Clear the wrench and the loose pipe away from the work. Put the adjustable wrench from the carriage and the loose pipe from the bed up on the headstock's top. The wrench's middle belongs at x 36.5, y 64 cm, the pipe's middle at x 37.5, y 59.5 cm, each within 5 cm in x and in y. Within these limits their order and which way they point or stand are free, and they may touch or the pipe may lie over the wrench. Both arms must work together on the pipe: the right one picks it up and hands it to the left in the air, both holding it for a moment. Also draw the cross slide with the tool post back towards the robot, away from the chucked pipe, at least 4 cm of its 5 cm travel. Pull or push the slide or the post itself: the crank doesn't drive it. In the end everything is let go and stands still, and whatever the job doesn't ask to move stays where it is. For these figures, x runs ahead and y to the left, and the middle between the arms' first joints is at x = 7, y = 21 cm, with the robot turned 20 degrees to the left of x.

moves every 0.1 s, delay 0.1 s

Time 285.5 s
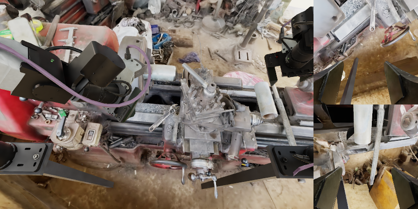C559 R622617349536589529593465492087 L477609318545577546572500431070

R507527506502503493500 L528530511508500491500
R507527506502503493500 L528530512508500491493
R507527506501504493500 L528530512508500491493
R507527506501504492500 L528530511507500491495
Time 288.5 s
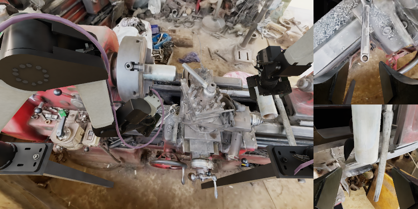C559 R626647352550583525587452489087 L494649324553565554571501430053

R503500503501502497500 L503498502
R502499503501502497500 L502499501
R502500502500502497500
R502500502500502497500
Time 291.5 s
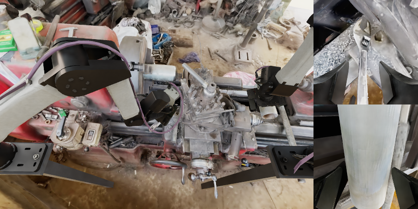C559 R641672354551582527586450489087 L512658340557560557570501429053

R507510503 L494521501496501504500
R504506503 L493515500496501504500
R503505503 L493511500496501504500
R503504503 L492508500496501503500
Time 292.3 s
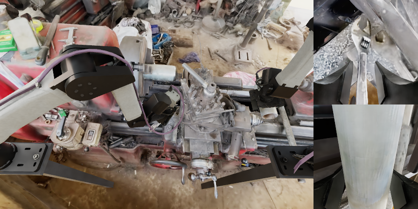C559 R643675354551581527586450489069 L514663341556560557570502428026

R501505501499499500460 L491509499495501504485
R501505501499500500460 L490509499495500504494
R501505501499500500460 L490509499496500504500
R501505501 L490509499496500504500
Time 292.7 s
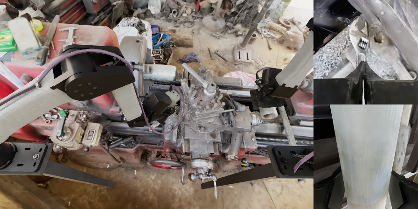C559 R643675354552581527586449489066 L514662341557560556569502428000

R501505501 L490509499495500504500
R500499498498500501490 L488505497496500503500
R499493495497500501490 L485501496497500502500
R495480494496501501490 L475498491496500503500
R492467492496502501490 L466495486495500504500
R486453495496502500490 L466486482495499506500
R483442499497502498490 L474477482495499505500
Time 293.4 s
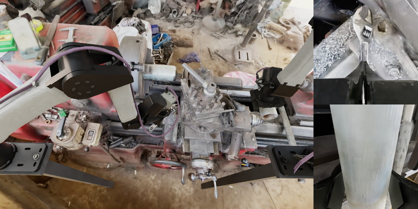C559 R641674353549583525587452490066 L509663338556561556569502428000

R481435508501503495490 L488463484496499502500
R484429525508504493490 L500452487
R486424533512505492490 L506448485
R487423531512506491490 L503451483
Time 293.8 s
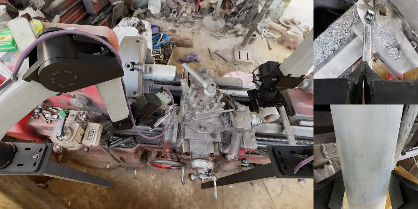C559 R630662345543589515590456499066 L503655333554564554569503427000

R488424530513505491490 L500454481498498501500
R487426528513504490490 L499456482498498501500
R496442522511505490490 L497468488498498501500
R505456517510506490490 L494481493497498501500
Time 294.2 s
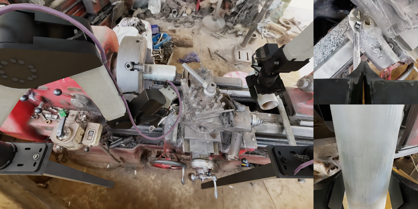C559 R622647353543588522590457498066 L507641328557562554568502426000

R512467514509507490490 L489494497497497503500
R515469514509506490490 L487498497496497504500
R515469518510506490490 L489497498497498503500
R515468520511505490490 L490495498497498502500
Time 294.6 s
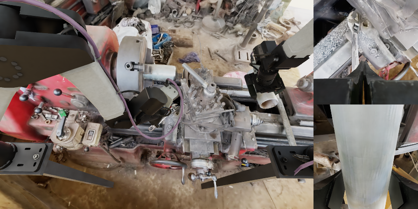C559 R620645351543588520590457499066 L507638327557562554568502427000

R515468521512505490490 L491494499497498502500
R515468522512505490490 L492494499497498501500
R515468522512505490490 L492494499497498501500
R515468522512505490490 L493494499498498501500
R515468522512505490490 L493494498498498501500
R515468522512505490490 L492494499498498501500
R514469521512505491490 L493494499497498501500
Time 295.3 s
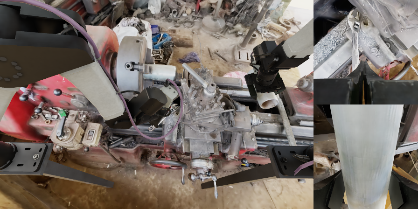C559 R620645351544588520590456498066 L507639327556562554568503427000

R512473519511505492490 L493494499497498501500
R510480514508504493490 L493493499498498501500
R509487510505503494490 L493493499497498501500
R508489508505502495490 L493493499497498501500
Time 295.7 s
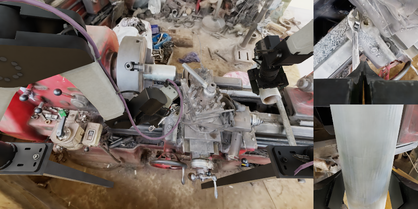C559 R622640355547585524588453494066 L507639327556562554568503427000

R508489509504502495490 L493493499497498501500
R508489509504502495490 L493493499497498501500
R508489509504502495490 L493493499498498501500
R508489509504502495490 L495493499
R508489509504502495490 L498495499
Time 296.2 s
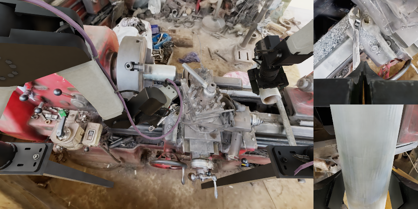C559 R622640355547585524588453494066 L506638327555563554568502427000

R507489508504502495490 L498497500
R505491509504501497490 L497498500
R502492509504501498490 L497498500
R501493509504501499490 L498497500
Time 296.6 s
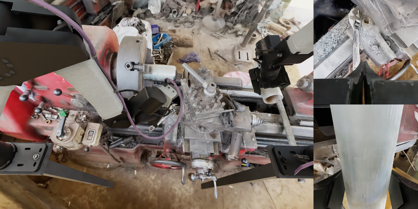C559 R623639355550583523586450492066 L506638327555564554568502427000

R501494508504500499490 L498497500
R500494508504500499490 L498497500
R500494508504500499490 L501502504499500499540
R500494508504500499490 L503508508499500499540
R500494508503500499490 L506519514499501499540
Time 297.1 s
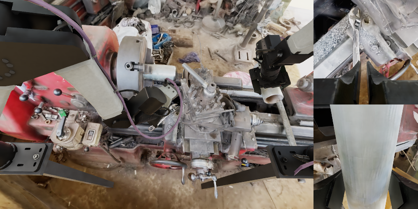C559 R624639355551583523586450492066 L506638327555564554569502427024

R500495508503500499490 L508530520499501499513
R500495508503500500490 L508541523499501500508
R500496507503500500490 L507544522
R500496507503500500490 L509541522
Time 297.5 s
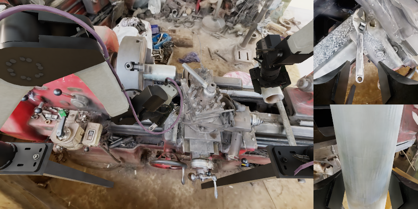C559 R624638355551583524586449492066 L506646332553565555571502429048

R499496507 L512537522501503498500
R499496507 L510526516501503498500
R500496507 L509524511501503498500
R499497507 L509524509501503498500
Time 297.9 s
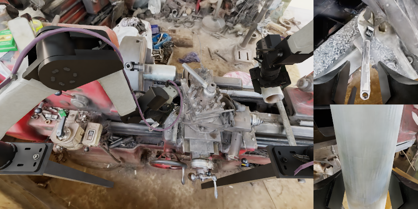C559 R624638355551583524586450492066 L508655338552565555571503430048

R499496507 L509522507500503498500
R499496507 L506523507500503498500
R500496507 L505521506500503498500
R500496507 L506521506501503498500
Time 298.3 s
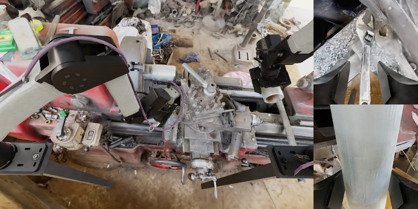C559 R624638355551583524586450492066 L510659340552565555571502430048

R499497507 L504521504501503498500
R499497507 L503519502
R499496507 L502517502
R500497507 L502516502
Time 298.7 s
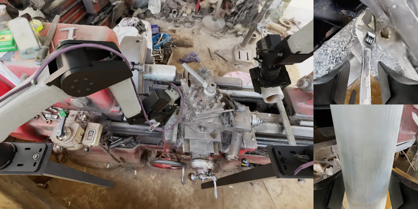C559 R624638355551583524586450492066 L511663341553565555571502429048

R500497507 L502516502500502498500
R499497507 L501517502
R499497507 L501515501
R499497507 L500513501
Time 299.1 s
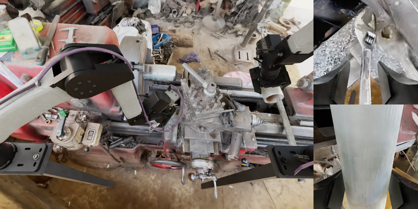C559 R624638355551583524586450492066 L511665341553565555571502429048

R500496507 L500512501
R500497507 L500512501
R499497507 L500512501
R500497507 L499512501
R500497507 L499512500
R499497507 L497512499
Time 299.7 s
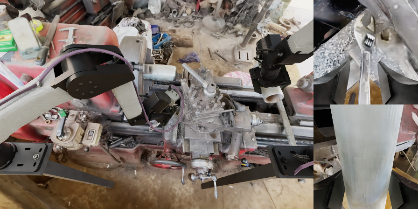C559 R624638355551583524586450492066 L512665342554563555571501429048

R499497507 L496512498
R500497507 L496512498
R499497507 L496512498
R499497507 L496512498
R500497507 L496512498
